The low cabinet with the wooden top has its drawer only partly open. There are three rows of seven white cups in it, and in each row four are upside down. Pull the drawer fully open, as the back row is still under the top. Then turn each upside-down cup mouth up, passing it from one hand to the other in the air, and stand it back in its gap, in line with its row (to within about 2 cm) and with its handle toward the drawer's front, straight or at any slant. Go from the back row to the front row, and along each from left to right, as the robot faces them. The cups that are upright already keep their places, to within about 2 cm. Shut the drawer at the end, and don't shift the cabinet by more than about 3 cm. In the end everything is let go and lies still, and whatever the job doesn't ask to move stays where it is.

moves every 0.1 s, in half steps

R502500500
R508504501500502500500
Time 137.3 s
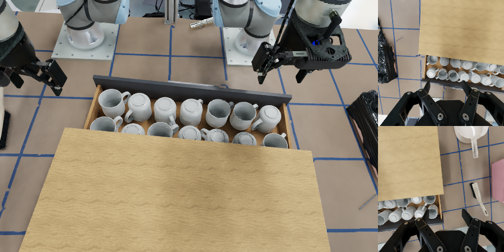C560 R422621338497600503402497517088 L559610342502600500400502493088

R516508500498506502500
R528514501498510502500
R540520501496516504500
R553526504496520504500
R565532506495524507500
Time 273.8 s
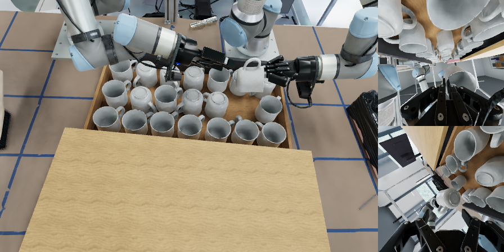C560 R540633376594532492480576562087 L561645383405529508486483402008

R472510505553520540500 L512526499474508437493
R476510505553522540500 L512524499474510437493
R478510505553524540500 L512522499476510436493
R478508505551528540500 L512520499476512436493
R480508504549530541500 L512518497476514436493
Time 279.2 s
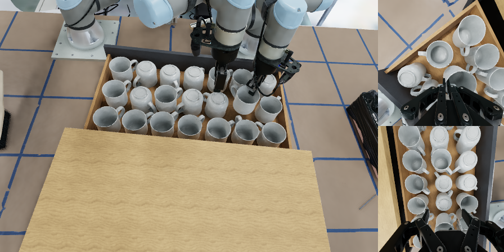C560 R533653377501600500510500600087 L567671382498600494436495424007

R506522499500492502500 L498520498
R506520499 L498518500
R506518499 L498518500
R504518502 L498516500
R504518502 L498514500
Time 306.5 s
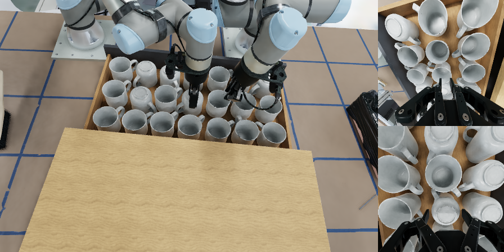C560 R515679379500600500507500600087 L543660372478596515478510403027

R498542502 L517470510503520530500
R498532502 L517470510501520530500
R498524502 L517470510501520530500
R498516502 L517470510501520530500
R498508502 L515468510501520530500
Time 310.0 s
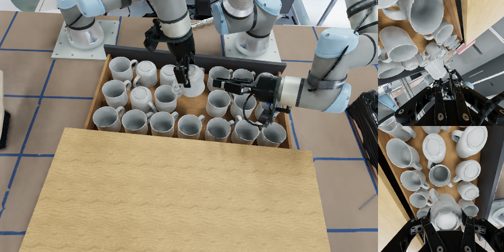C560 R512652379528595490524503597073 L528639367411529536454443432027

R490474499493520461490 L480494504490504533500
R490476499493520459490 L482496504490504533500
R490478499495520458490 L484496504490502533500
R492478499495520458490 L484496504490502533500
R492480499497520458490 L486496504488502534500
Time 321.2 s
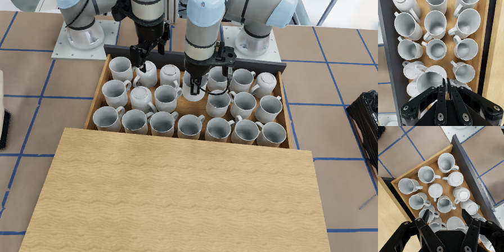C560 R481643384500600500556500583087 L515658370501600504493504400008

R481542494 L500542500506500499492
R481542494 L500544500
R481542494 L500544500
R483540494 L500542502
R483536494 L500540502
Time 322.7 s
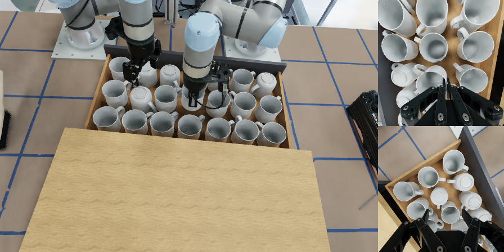C560 R475656382500600500556500583087 L515672370501600506493506400008

R494518499 L500518500
R494516499 L500516502
R494516499 L500516502
R496514498 L500514502
R496514498 L500514502
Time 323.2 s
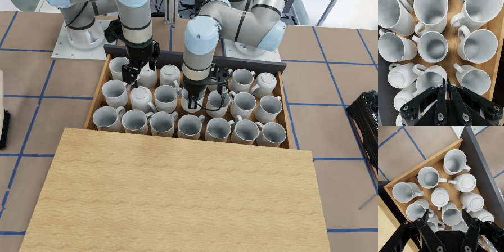C560 R474658381500600500556500583087 L515675370501600506493506400008

R496512498 L500512500
R496512498 L500512500
R496510498 L500512502
R496510498 L502510502
R496510498 L502510502
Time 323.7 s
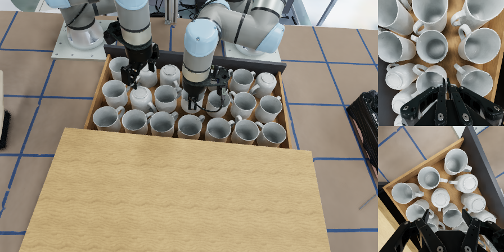C560 R473660381500600500556500583087 L515676370501600506493506400008

R498510498 L502510502
R498508500 L500508500
R498508500 L500508500
R498508500 L500508500
R498508498 L500506502
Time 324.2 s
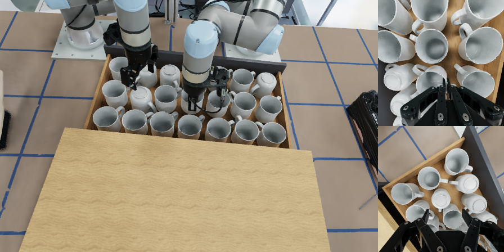C560 R473661381500600500556500583087 L515678370501600506493506400008

R498508498 L500508502
R498508498 L502508502
R498508500 L502506502
R498508500 L502508502
R498508500 L500508500
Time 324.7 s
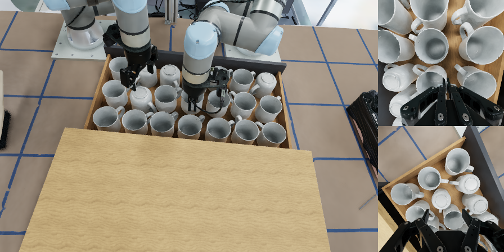C560 R472661381500600500556500583087 L515678370501600506493506400008

R498508500 L500506500
R498508498 L500506500
R498508498 L500508502
R498508498 L500506502
R500506500 L502506502
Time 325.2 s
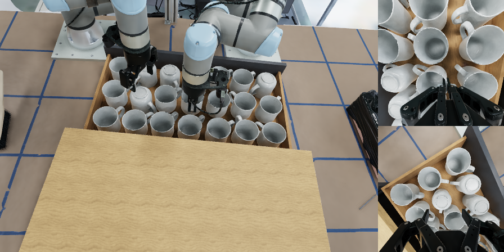C560 R472662381500600500556500583087 L515679370501600506493506400008

R500504500 L502504502
hold
hold
hold
R498514498 L500500500502500500514
R494524497 L500500500502500500510
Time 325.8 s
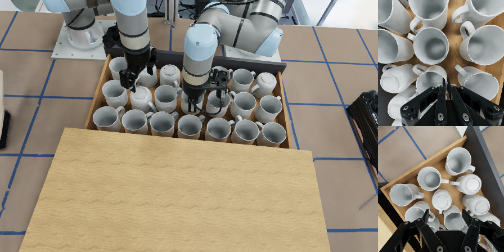C560 R472663381500600500556500583087 L515680370501600506493506400008

R489534495 L500498500502500500510
R487540495 L500494498500500500510
R487542495 L500484498
R487544495 L500474498
R490546497 L498464498
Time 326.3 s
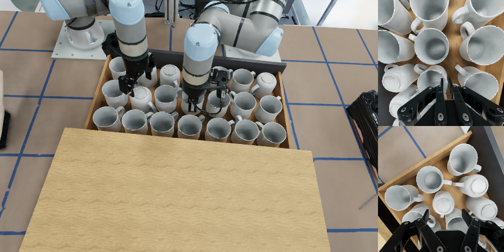C560 R470669380500600500556500583087 L515679370501600507493507400018

R492546497 L498458498
R496548498 L496454500
R498548500 L496454502
R500548500 L492454503
R500548500 L489454505498500502500
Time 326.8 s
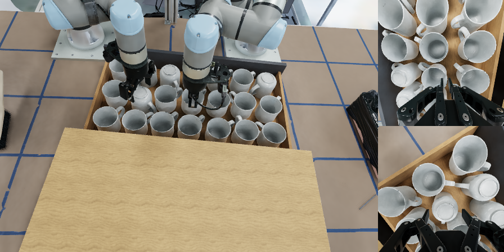C560 R469676380500600500556500583087 L515673370501600507493507400018

R500546500 L485456506495504507508
R500544500 L481458508491506511508
R500536500 L477460509486510516508
R500530500 L475462511482512518508
R500520500 L473464513480514520500
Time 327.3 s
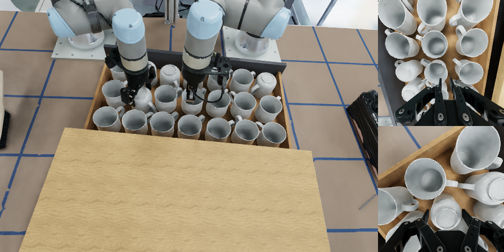C560 R470682380500600500556500583087 L512666371495600502489501401026

R500512500 L473464513478514521500
R500506500 L471466513478514521500
R500500500 L471466513478514521500
R500496500500500500460 L469466514476516521500
R500494500500500500460 L467466514474516521500
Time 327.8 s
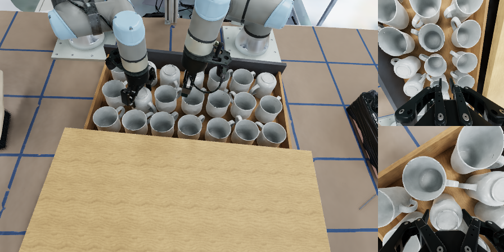C560 R470684380500600500556500583087 L508662373485599493483490402026

R500494500500500500460 L469468514476516519500
R500484500 L469468514476514519500
R500474498500500500460 L470468516476514519500
R500462498498500500460 L470468516476514519500
R500454498498500500460 L470466516474514519500
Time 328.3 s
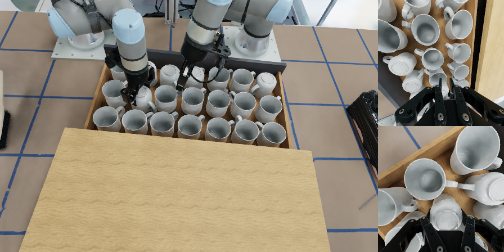C560 R469682380500600501556500583074 L503657375475595482478476406026

R500450498 L470466516474514519500
R500448498 L470466516474514517500
R502446498 L470468516474514517500
R502446498 L468468516474514517500
R502444498 L468468516472514517500
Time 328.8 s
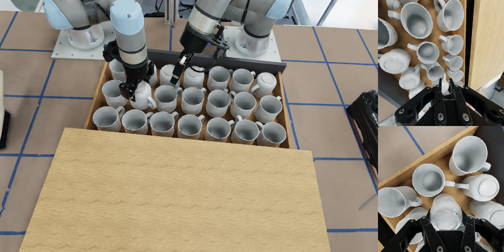C560 R469675380500600500556500583074 L498652377463588471474460412026

R502446498 L468468516472514517500
R500444500 L470466516472514517500
R500444500 L470466516472514515500
R500444500 L470466516472512515500
R500446500 L470466516472512515500
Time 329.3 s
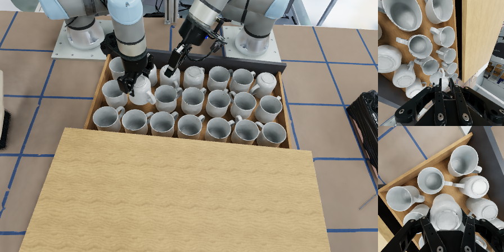C560 R469667380500600500556500583074 L494647379454580461472445421026

R500446498 L470466518472512515500
R500446498 L470466518472512515500
R500446498504504496490 L470466518472512515500
R498446498509508491490 L470466518472510515500
R496446498516516482490 L470468516471510513500
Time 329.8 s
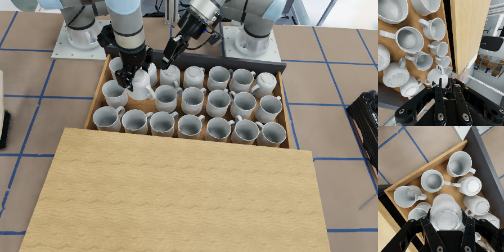C560 R469660380501600502557498582074 L489642381445569453473432432026

R496446498523522475490 L470468516469510514500
R494448499529526470490 L470470516469510514500
R494450499533528468490 L472470515469510514500
R494454499535530470490 L474472515469508514500
R494456499537530470490 L476472515469508514500
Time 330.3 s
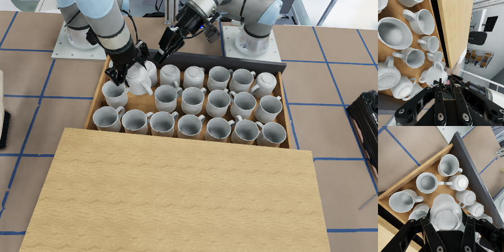C560 R468654380516597516565477572074 L485637382438557446475421445026

R496458498539530469490 L478474515469508514500
R496462498541530471490 L480476514469508512500
R496464498541530471490 L481478512469506512500
R496466498543528473490 L481480512469506512500
R496470498543528473490 L483482510469506512500
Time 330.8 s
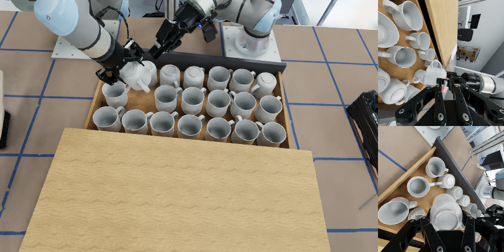C560 R468649380534588532570453554074 L481633384433544440478411459026

R498470498545526475490 L485482510469506512500
R498472498546526477490 L487484510469504512500
R498474498548526476490 L487484510467504512500
R498474500548524478490 L487486510467504512500
R498476500548524478490 L489486509467504512500
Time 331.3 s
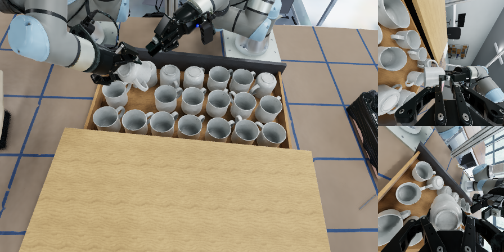C560 R467645380550573546569434531074 L479631385429529436483405475026

R498476500550522478490 L491488509471504511500
R498478498550520480490 L491488509475502509500
R498478498552520480490 L491490509481502506500
R498480498552518480490 L493490507486500504500
R500480498552516482490 L493492507492500503500
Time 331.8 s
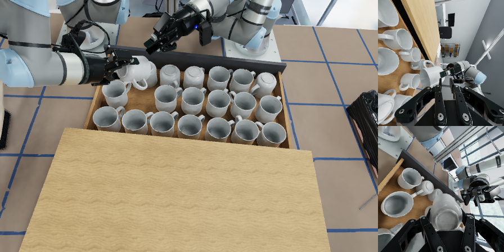C560 R467643380562554557563422505074 L478629386427518434487402487026

R500482498552516482490 L495492505
R500482498554514484490 L495492505
R500482498554512484490 L495492505
R498482498554510484490 L495492505
R498482498554510484490 L495492505
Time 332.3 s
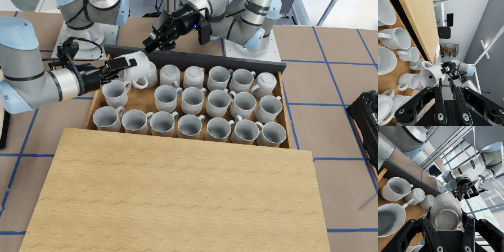C560 R467641380570530564555420478074 L477628386427517434488401488026

R498482498556508483490 L493490505
R498482498556506483490 L493490505
R498482498557504485490 L493490505
R498484498557502485490 L495490505
R498484496555500486490 L495490505
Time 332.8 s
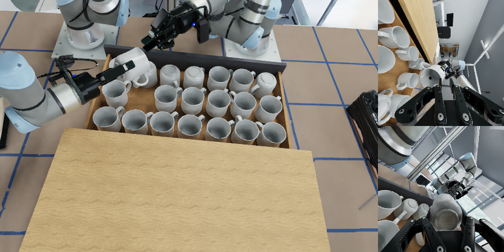C560 R466639380574507567548425456074 L476628387427517434488401488026

R498484496555500486490 L495492505
R498484496545500487490 L495492505
R498484496537498490490 L495492505
R498486498523498493490 L496492502
R498490498514498496490 L496494502
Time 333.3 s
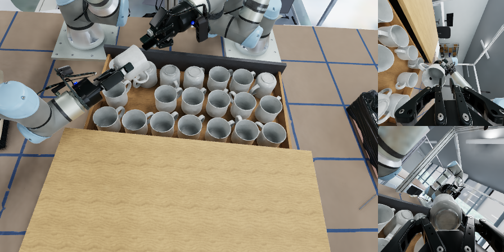C560 R466637379573486567544434438074 L475627387427517434488401488026

R498492500508500497490 L498494502
R500494500 L498496502
R500496500 L500496502
hold
hold
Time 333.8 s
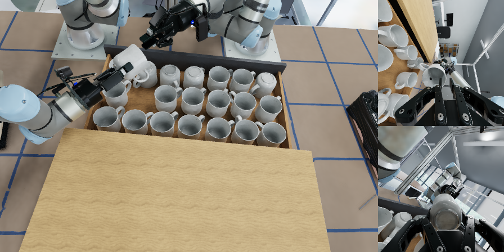C560 R466636379573483566543436436074 L475626387427517434488401488026

hold
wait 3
L491502493
L482504486500504500500
L473506479
L466506472
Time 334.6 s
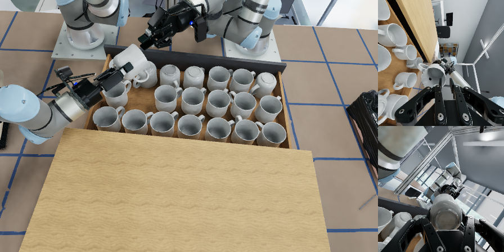C560 R466636379573483566543436436074 L474626386427517434488401488026

L466508472
L466508472
L466508470
L471508473
L473508475
